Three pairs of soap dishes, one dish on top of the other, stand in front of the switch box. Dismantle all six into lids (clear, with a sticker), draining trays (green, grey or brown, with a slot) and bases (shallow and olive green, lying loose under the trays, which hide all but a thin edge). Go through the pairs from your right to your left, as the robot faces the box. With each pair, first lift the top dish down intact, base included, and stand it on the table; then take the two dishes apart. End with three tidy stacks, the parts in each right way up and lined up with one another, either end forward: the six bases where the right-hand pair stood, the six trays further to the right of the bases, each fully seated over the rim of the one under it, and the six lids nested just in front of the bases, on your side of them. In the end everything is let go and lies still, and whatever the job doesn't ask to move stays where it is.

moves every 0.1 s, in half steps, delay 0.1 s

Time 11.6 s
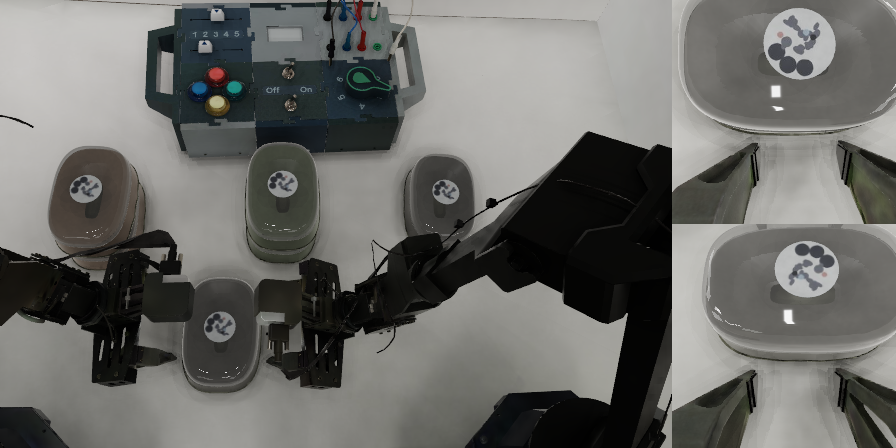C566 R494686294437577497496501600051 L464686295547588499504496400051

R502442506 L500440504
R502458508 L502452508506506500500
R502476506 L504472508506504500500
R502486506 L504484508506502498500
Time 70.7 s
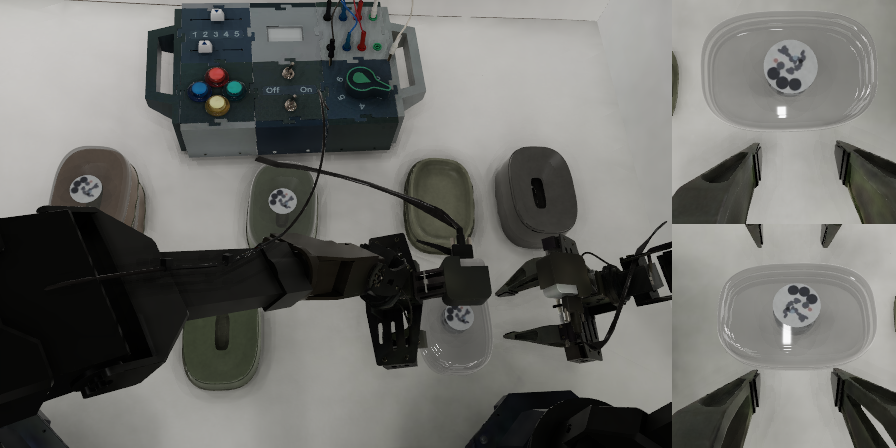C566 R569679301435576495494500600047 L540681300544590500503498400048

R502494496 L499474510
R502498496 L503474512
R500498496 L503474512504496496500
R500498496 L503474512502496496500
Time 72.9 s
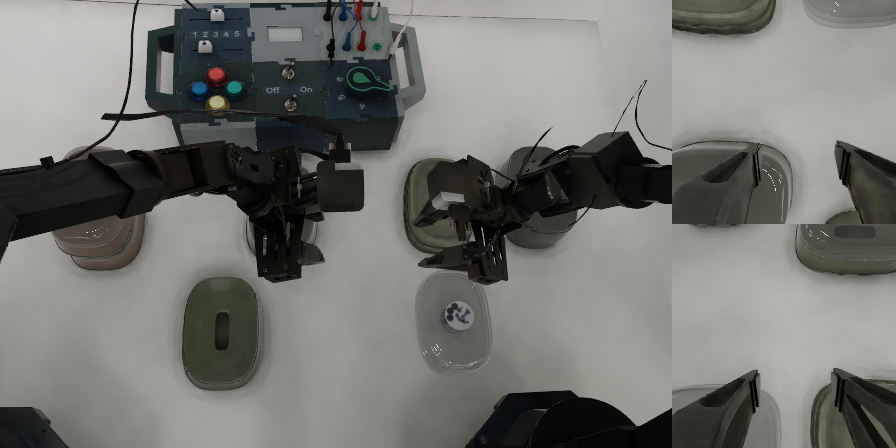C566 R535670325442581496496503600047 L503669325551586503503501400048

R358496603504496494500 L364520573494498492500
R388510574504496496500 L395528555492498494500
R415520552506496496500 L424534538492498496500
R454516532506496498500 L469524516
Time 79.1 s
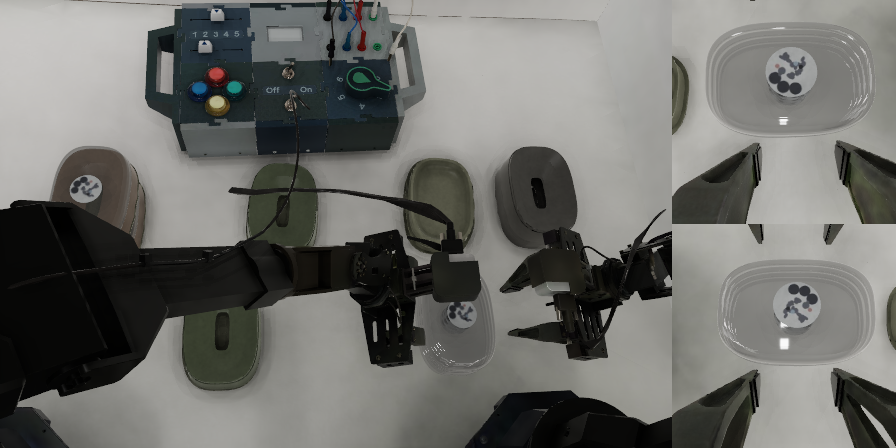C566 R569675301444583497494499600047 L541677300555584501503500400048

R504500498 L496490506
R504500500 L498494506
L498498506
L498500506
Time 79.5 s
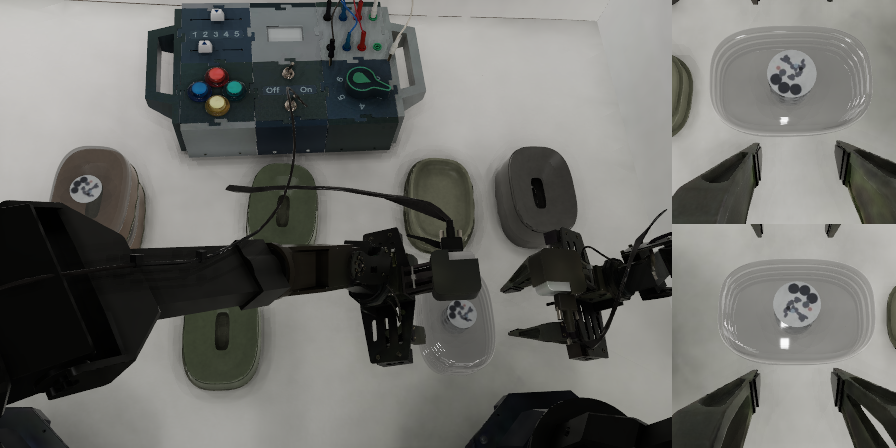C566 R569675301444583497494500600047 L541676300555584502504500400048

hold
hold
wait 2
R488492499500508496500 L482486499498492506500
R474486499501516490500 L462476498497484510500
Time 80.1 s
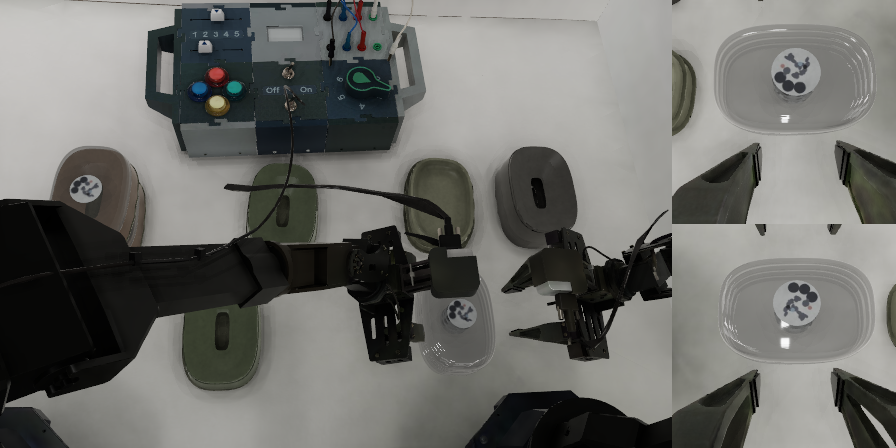C566 R569675301445583499497500600047 L540675301554584503507499400048

R446488495501528482500 L426478496499472518500
R424492490499536478500 L398492495499464524500
R413498487499542476500 L382502492497460526495
R409500485497544476500 L376506492497460526495
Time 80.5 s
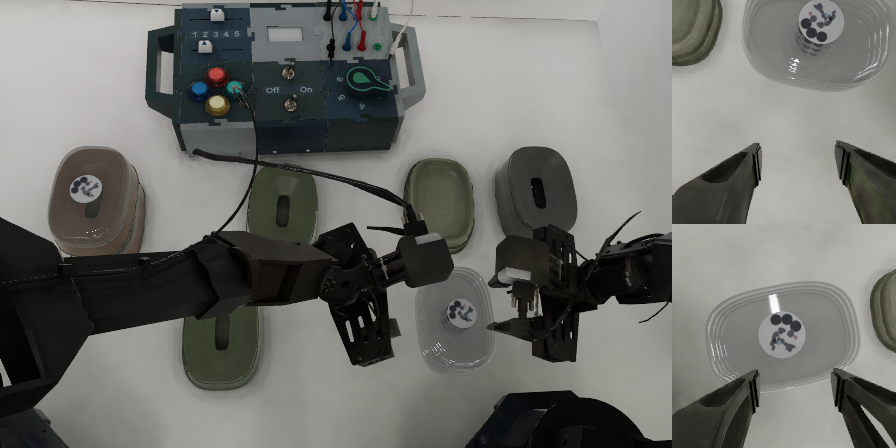C566 R559673302457590510522500598047 L524672300541590511532497405047

R417502486497538480500 L386508494497464522495
R429502488499532482500 L398510497495468520500
R442504489499526486500 L414510496495474516500
R448504493501518486500 L424510496495476514500
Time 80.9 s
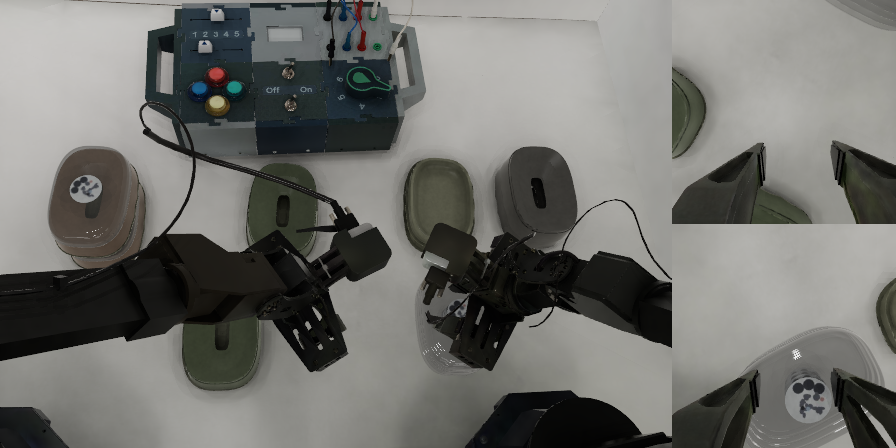C566 R546673300471594516547500588047 L506672300528595517553499415043

R452502496501516488500 L432510494495478512500
R452500500503514490500 L436510495495478510500
R448500501502512492500 L434510495494476508495
R446500503502512492500 L434510495494474508495
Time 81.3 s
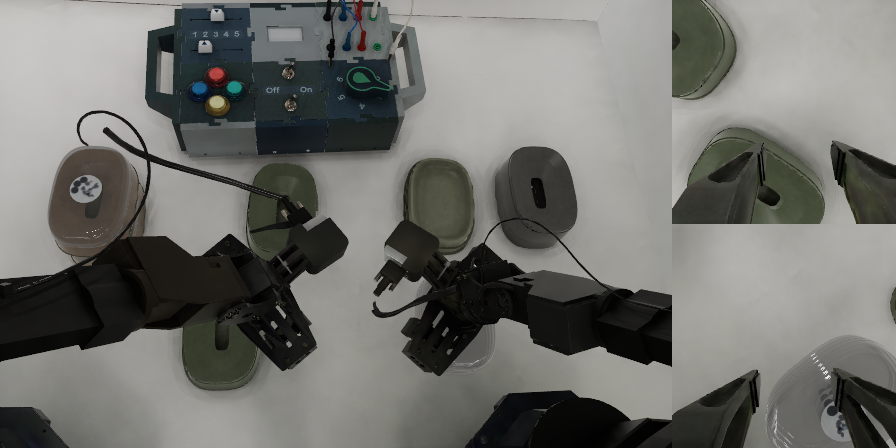C566 R538673299480596518562499579047 L495672299521596518565500424041

R434500503502518492500 L422510494494470508495
R424500500502524492500 L412510491494466508500
R402498497502530494500 L392510490496456506500
R386498498504538494500 L374510489496448506500
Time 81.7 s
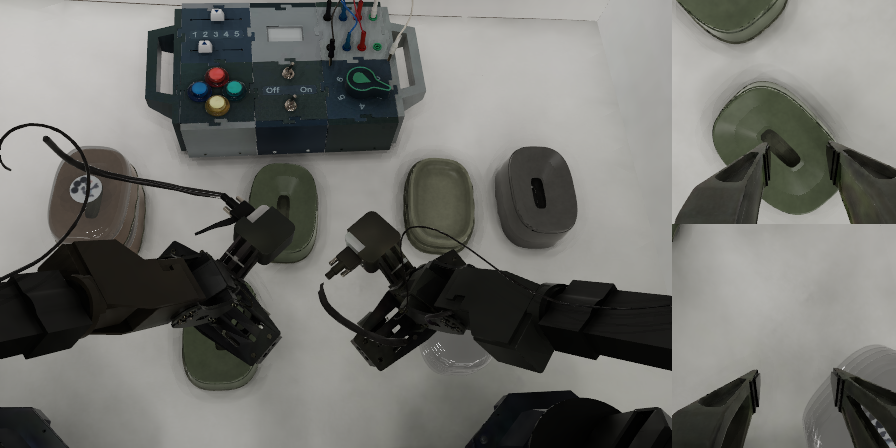C566 R526673299488597520578496563047 L481671299515597520581499442036

R360496495508550496500 L352512488500438504493
R342496492512558499500 L337512486504430502493
R334500489516560499500 L335516483508430502492
R336504490518560499500 L339520482512432503495
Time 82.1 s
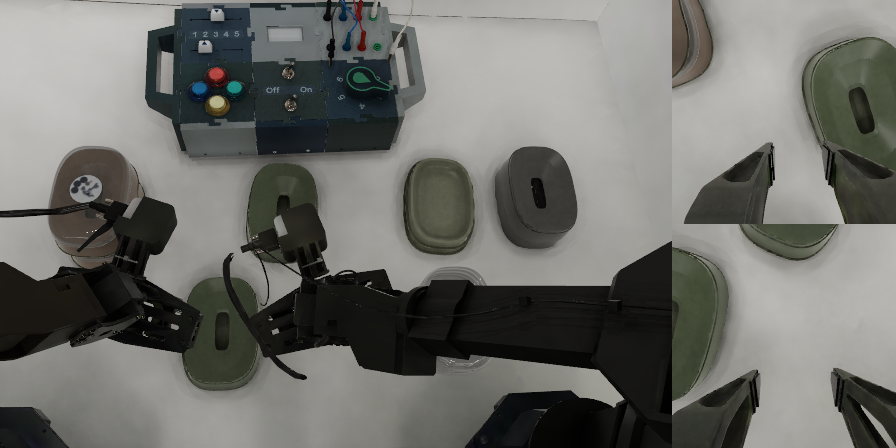C566 R502674298500596528596492526047 L454671298505596528598500482028

R384514488514542499500 L385526482508452502500
R433522488510522501500 L427530484504474504500
R468516494506508502500 L467526486498492506500
R482504497 L485518487494502506500
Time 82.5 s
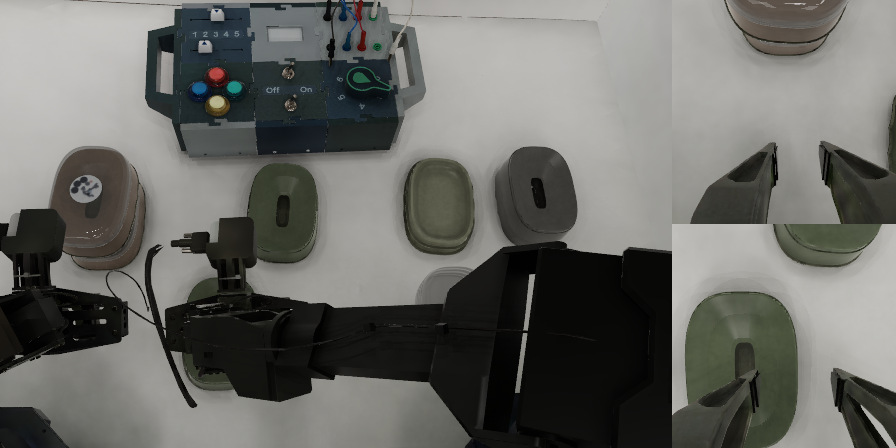C566 R489678297509594533599489503047 L439673297498593536600499507026

R484496495 L493516488492504506500
R486496495 L493516488492502504500
R486494493 L495514488494500504500
R486494493 L493514488494500504500
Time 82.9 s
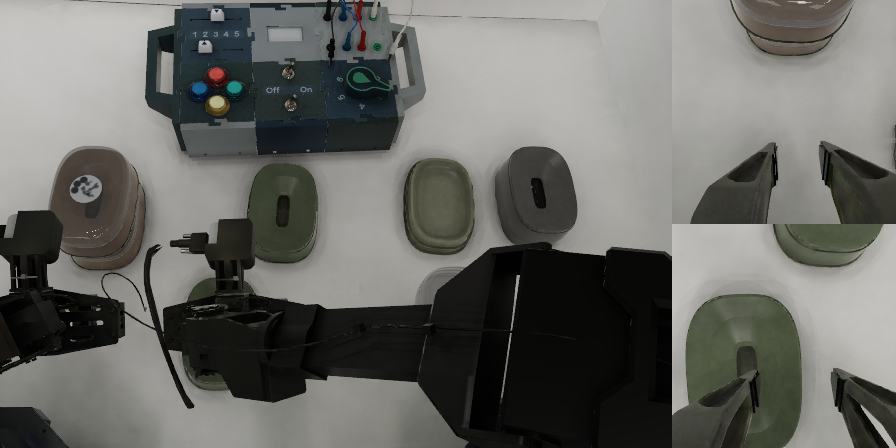C566 R488678297509594534599490503047 L439674297498594535600500507026

R488496495 L497512490494502504500
R492496498 L498508494
R496498500
hold
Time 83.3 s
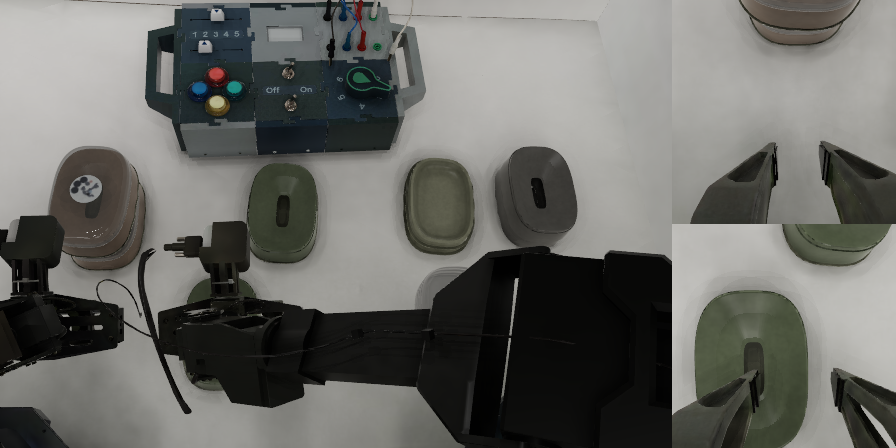C566 R487677297507594534599490505047 L438675295497594533600501506026

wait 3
R498518500
R496536500
R498548500
R498548500
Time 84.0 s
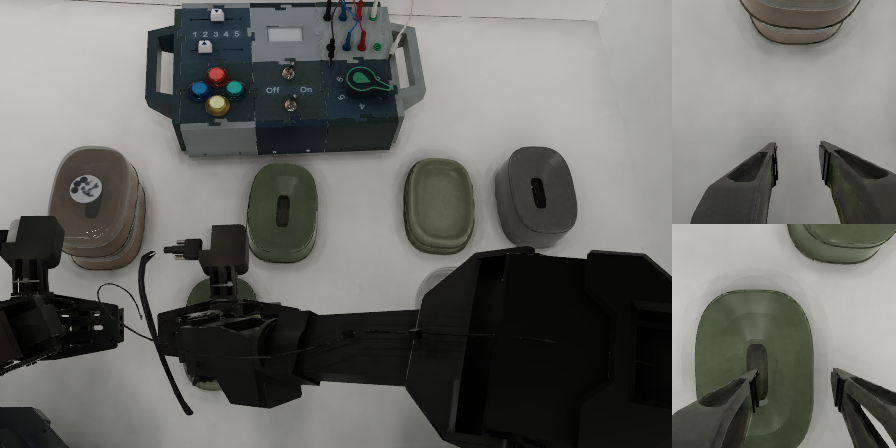C566 R486683297507594534599491505047 L438675295497595532600501506026

R500532498
R502518498
R504508498
R504506500
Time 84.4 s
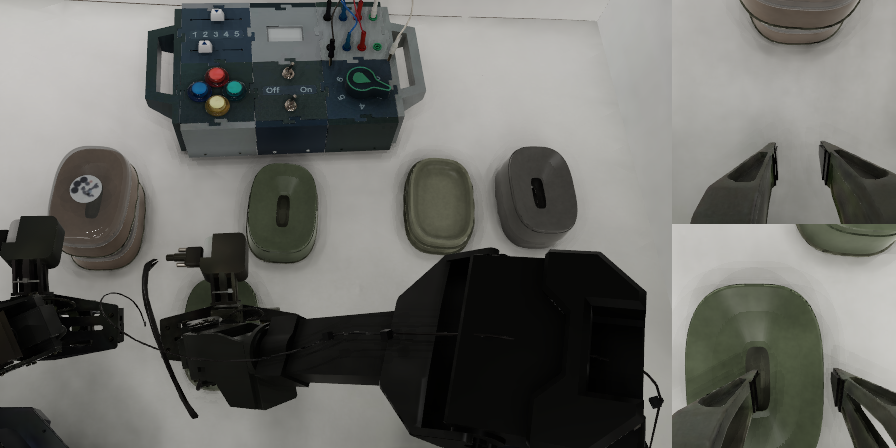C566 R486685297506594534599491505047 L438675295497595532600501506026

R502506500
R504506500
R502514500
R502524500
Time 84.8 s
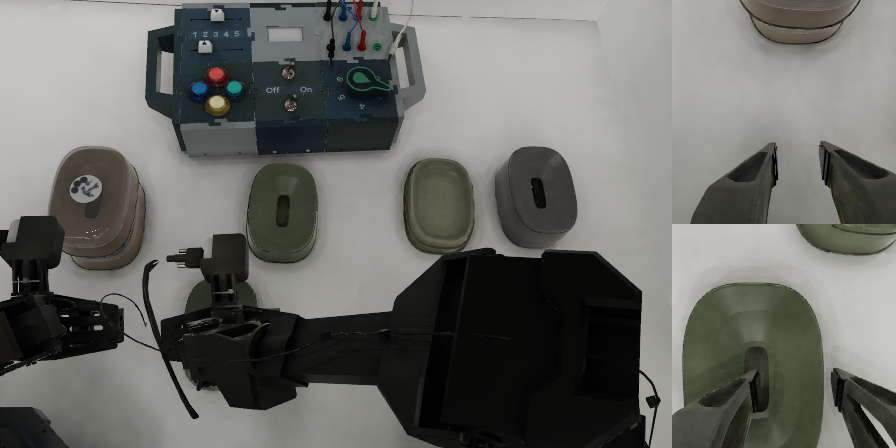C566 R486686297507594534599491505047 L438675295497595532600501506026

R502520500500500498481
R500510500500500498481
R500504500500500500489
R502502500500500500491
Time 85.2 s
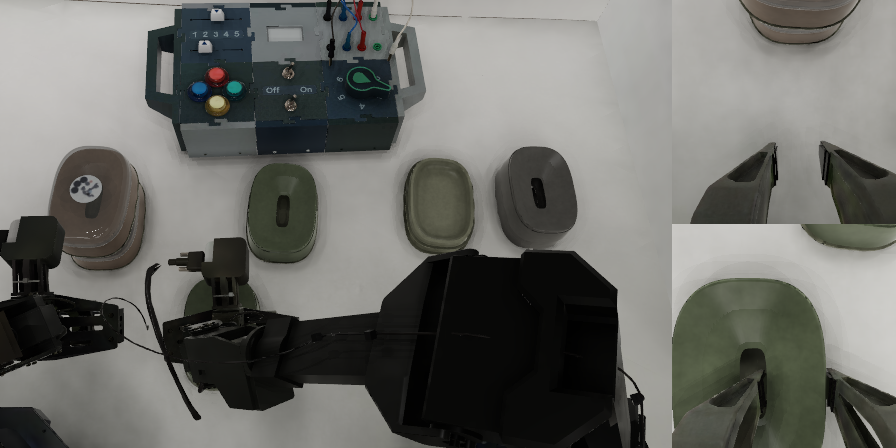C566 R486688297507594534599490505038 L438675295497595532600502506026

R498478500500500500491
R498452502500500498491
R515424511500520500490
R533404520500538504490
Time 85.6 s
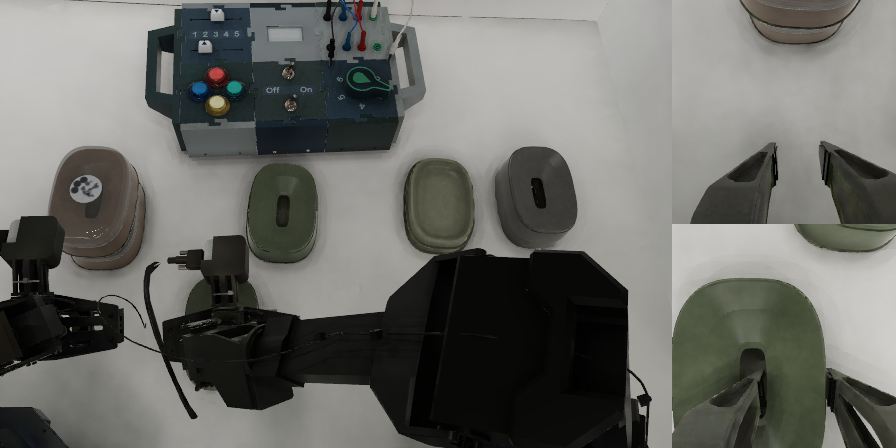C566 R487684297510594534599488502038 L438675295497595532600502506026

R564416537502564504490
R591434553502586502490
R611458558500594500490 L524486505
R613468556498594500490 L546474510
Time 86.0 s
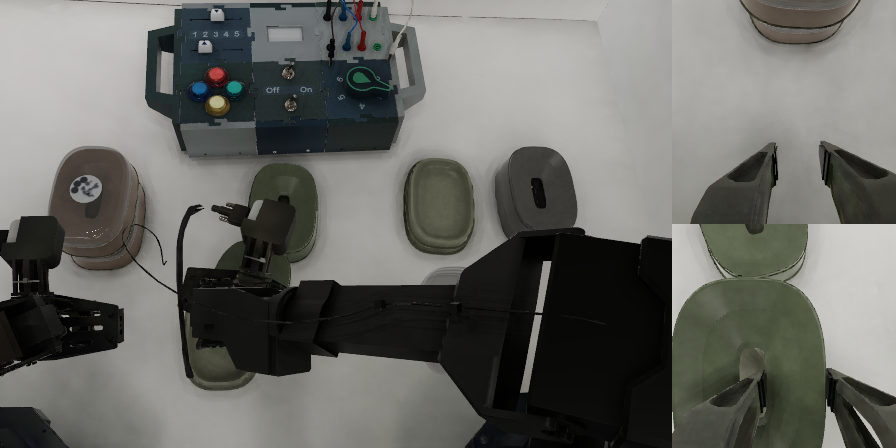C566 R499672304523593528590491458038 L439675295496595532600502507026

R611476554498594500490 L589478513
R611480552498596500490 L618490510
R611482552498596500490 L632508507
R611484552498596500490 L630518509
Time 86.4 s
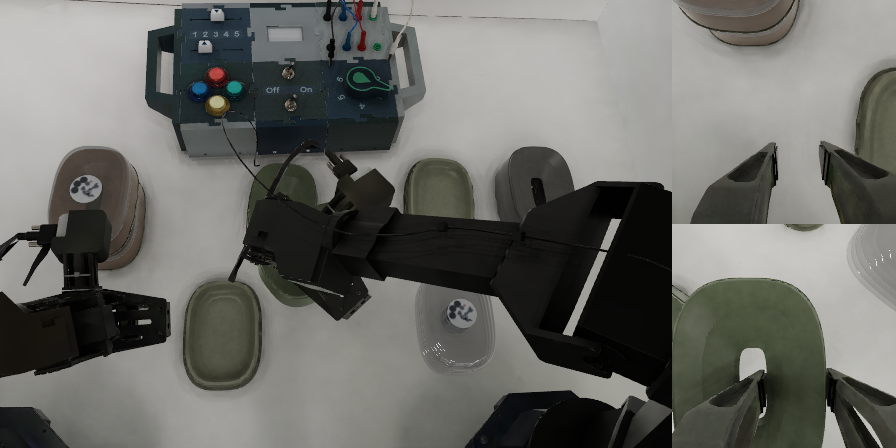C566 R517669313534594511552491415038 L456674296496595532600502507026

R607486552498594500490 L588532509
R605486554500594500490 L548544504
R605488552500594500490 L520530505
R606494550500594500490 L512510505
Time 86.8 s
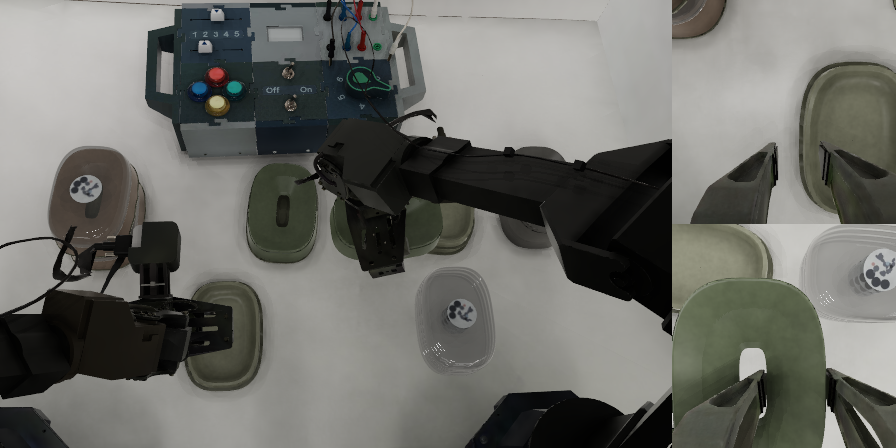C566 R536667322535593490496491401038 L466680296495595532600503507026

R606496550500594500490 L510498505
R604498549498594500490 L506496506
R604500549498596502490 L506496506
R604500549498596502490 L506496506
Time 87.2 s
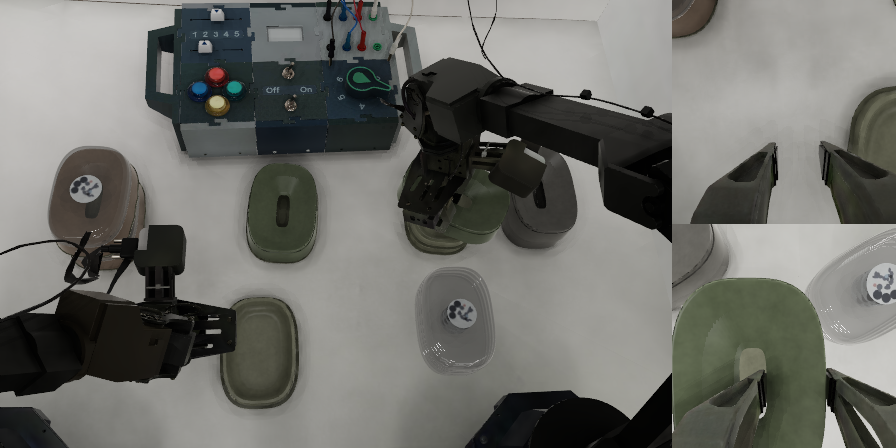C566 R553667331524593473442492419038 L467681297496594533600503506026

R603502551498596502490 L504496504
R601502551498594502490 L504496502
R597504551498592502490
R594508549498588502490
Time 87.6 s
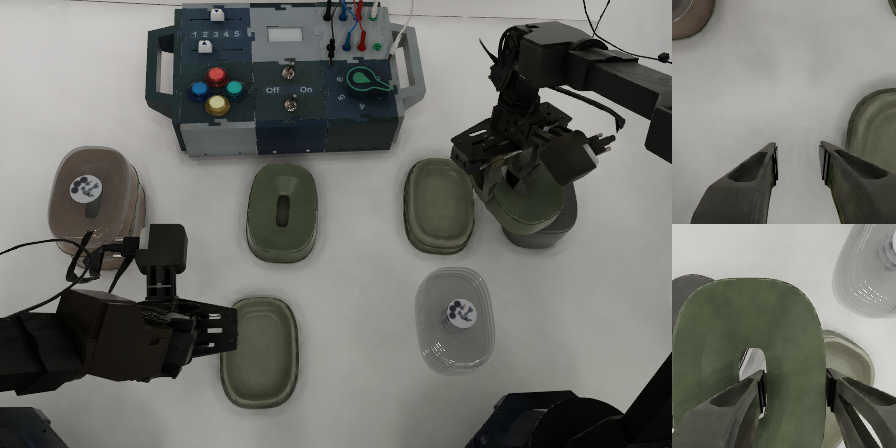C566 R571667341505593465407492465038 L467681297496594533600502506026

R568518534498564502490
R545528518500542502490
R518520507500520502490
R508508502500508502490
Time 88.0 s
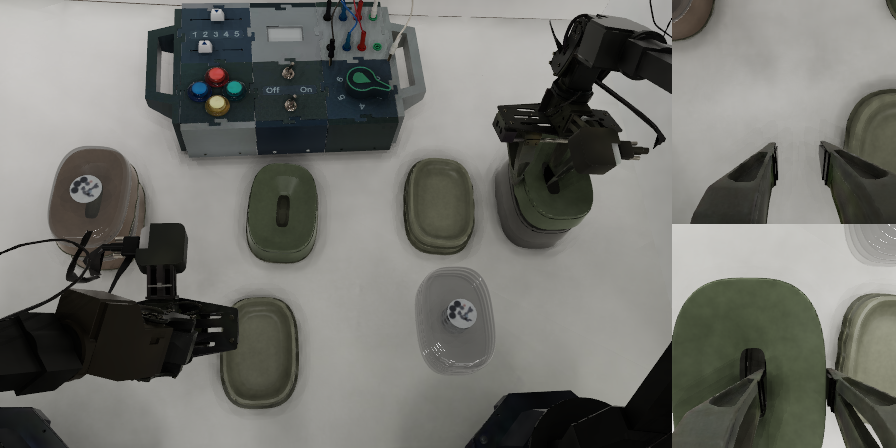C566 R580671345494593465400492494038 L468680297496594533600502506026

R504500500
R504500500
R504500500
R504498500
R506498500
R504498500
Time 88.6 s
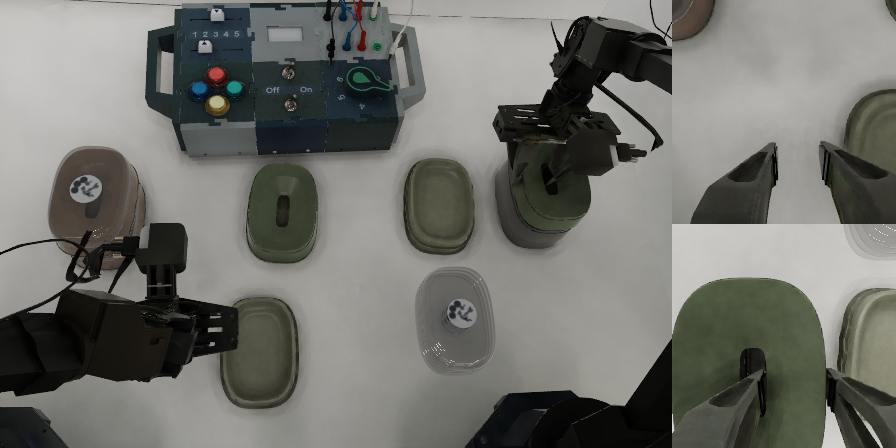C566 R580672345493593465400491495038 L468680297496594533600502506026

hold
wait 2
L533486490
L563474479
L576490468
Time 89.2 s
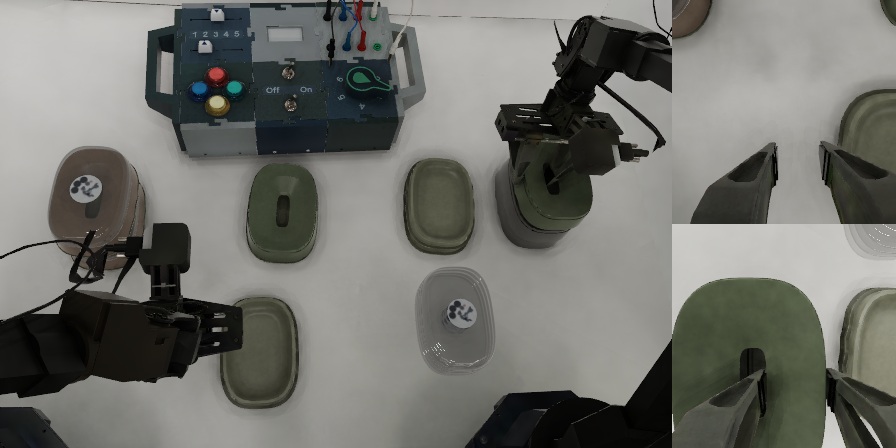C566 R580671345493593465400491496038 L472678296496594533600502506026

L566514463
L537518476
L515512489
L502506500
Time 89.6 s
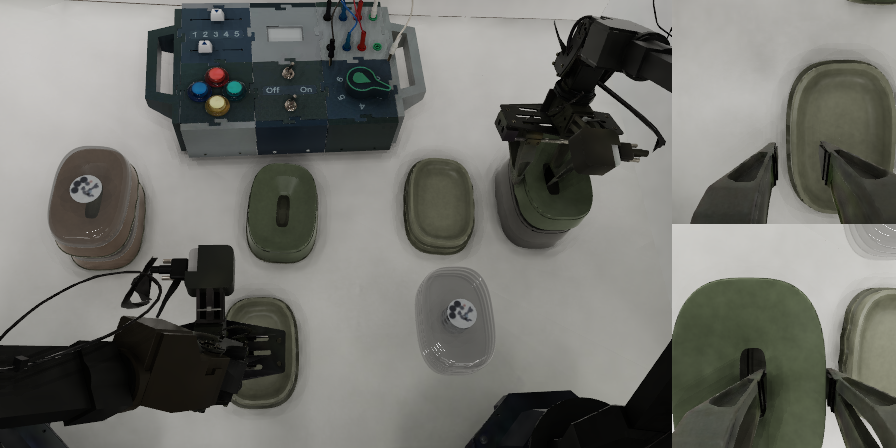C566 R580671345493593465400491496038 L481679291497594534600501505026

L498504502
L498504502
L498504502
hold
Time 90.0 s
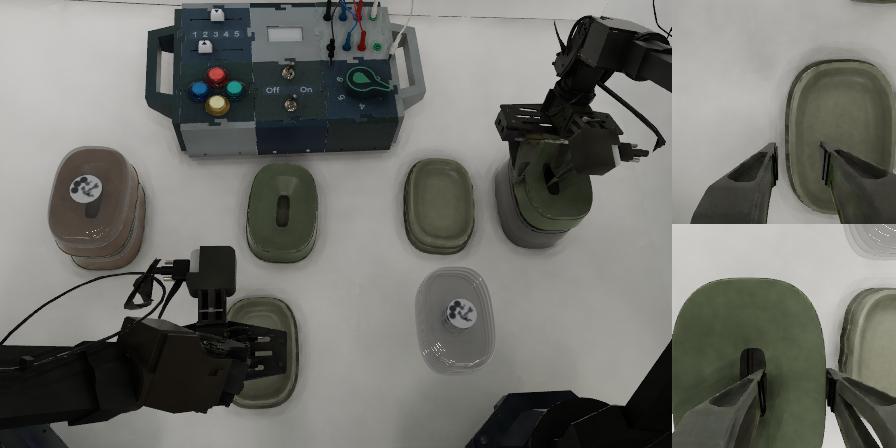C566 R580671345493593465400491496038 L481680291497594534600502505026

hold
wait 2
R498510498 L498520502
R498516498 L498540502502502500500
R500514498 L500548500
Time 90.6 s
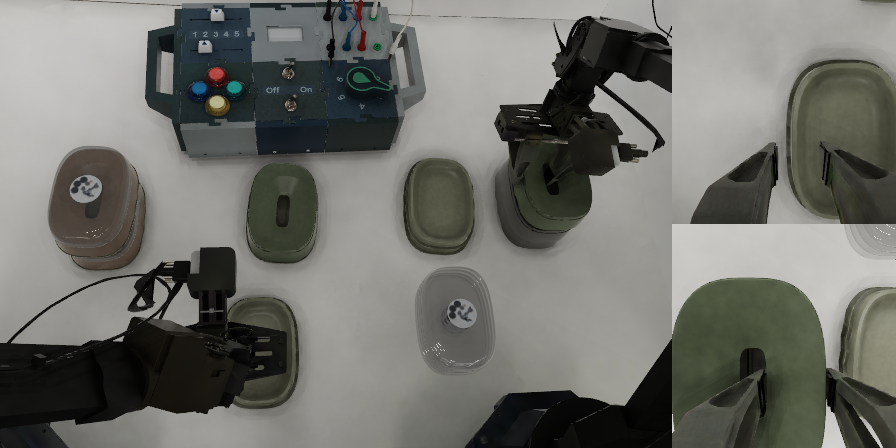C566 R580673346493593465400491496038 L481684292497594534600501506026

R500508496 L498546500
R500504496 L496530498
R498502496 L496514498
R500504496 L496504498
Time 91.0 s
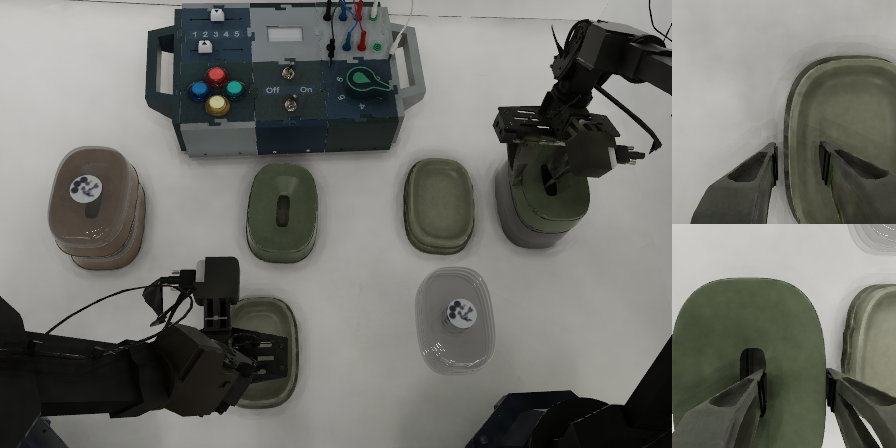C566 R580673346493593465400491496038 L481688292497594535600501505026

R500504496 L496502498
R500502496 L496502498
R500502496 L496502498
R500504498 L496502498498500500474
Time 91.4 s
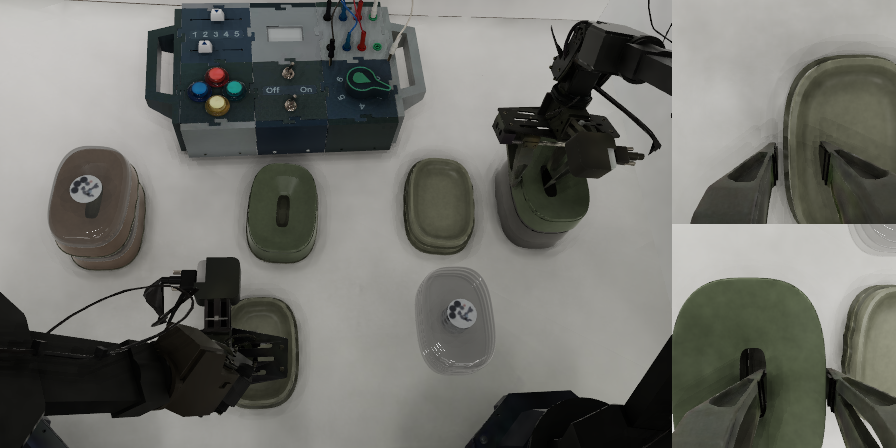C566 R580674346493593465400491496038 L481689292497594535600501504026

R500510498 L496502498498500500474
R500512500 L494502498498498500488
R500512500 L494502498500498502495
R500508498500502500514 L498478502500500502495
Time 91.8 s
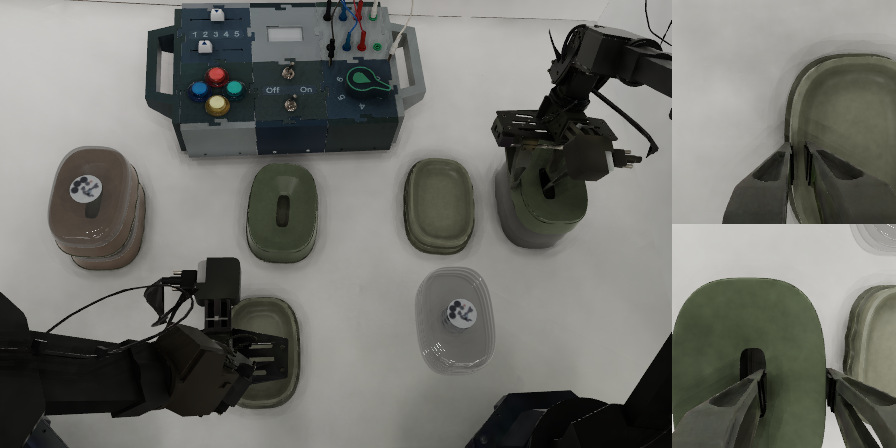C566 R580675345493593465400491496038 L482689292498594534600501504006

R500506498500502500510 L504454502500500502495
R500502500500500500506 L533418528
L562398549500498496495
L594414579500498494495
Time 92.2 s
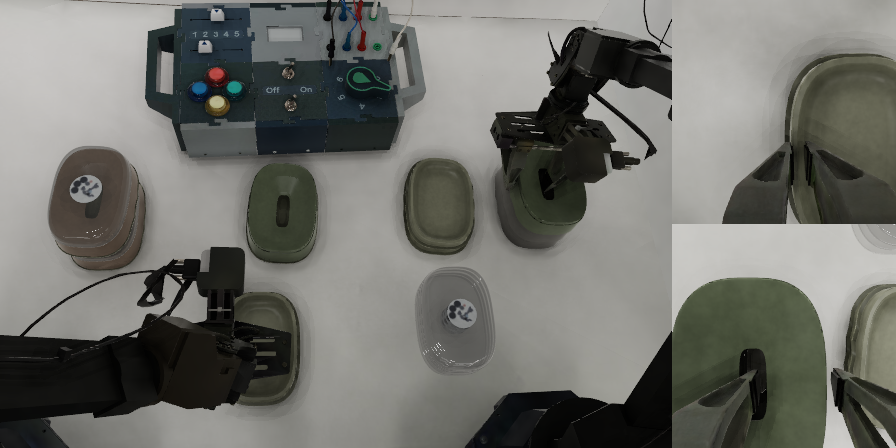C566 R580676345493593465400491496047 L484679295495594533600505502006

L613440596500500492495
L625464607502502494495
L630476613
L632480615502504496495
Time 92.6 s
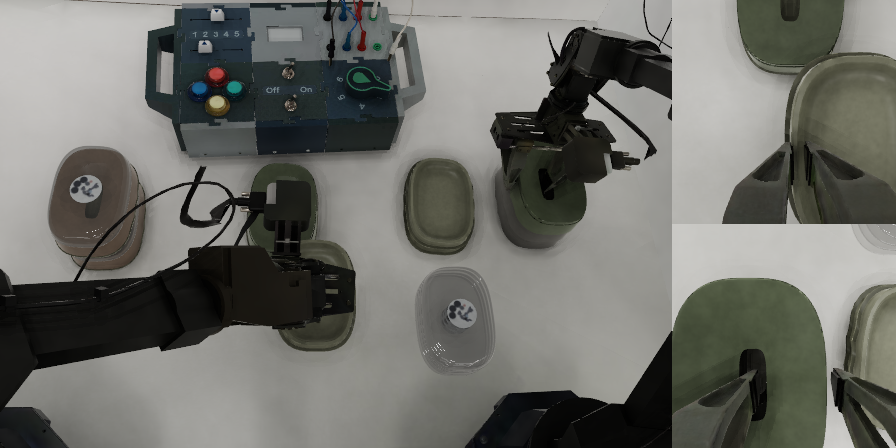C566 R580676345493593465400491496047 L506672314496594533600504501006

L634480615502504496495
L634476617502504494495
L636472617502504494495
L630476615504504494495
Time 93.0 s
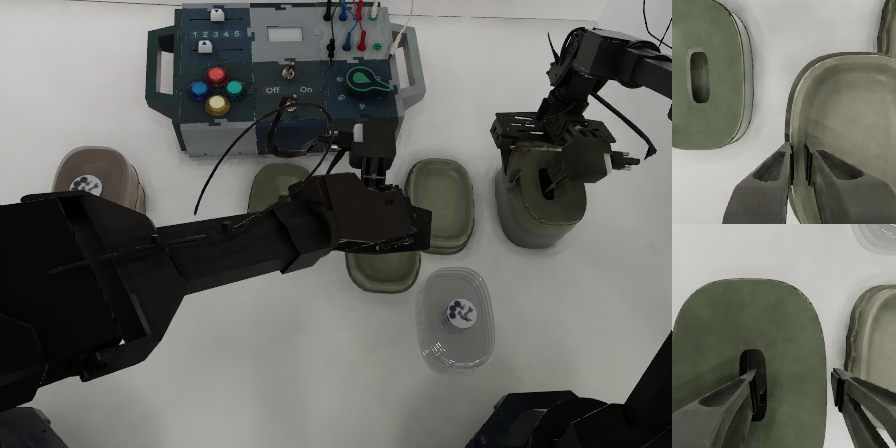C566 R580676345493593465400491496047 L528673333496595532600505498006

L626478613504504494495
L590504579504504494495
L555522551504502492495
L531508528504502492495
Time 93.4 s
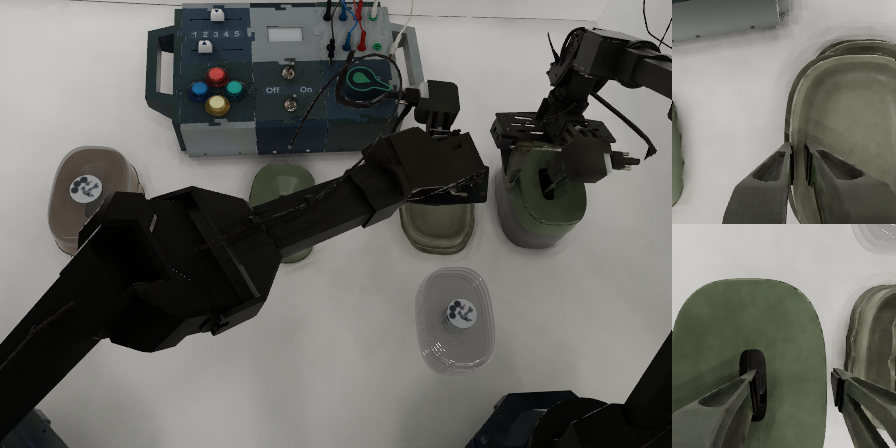C566 R580676345493593465400491496047 L540680344496595531600505496006

L523484517506502492495
L519468515506502492495
L517468513506502492495
L519466513506502492495
